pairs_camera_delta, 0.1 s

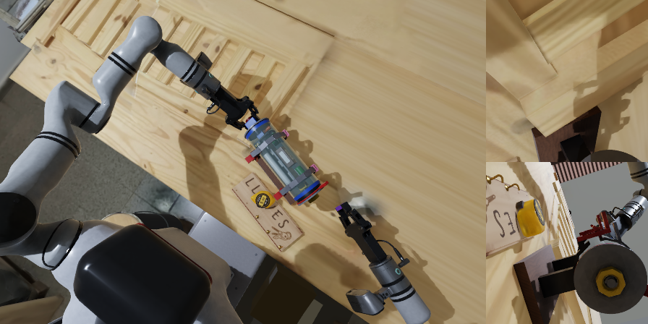R 257 122 629, -47 -81 34, 6 -42 -91, 27. L 23 -110 686, 72 50 48, 69 -62 -37, 32. Camera 763, -10 -20 -97

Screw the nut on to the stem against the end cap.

R: position x=+0 y=+0 z=+0 rotation rx=+0.1 ry=-0.1 rz=+0.0 grip=-27 | L: position x=+0 y=+0 z=+0 grip=-32
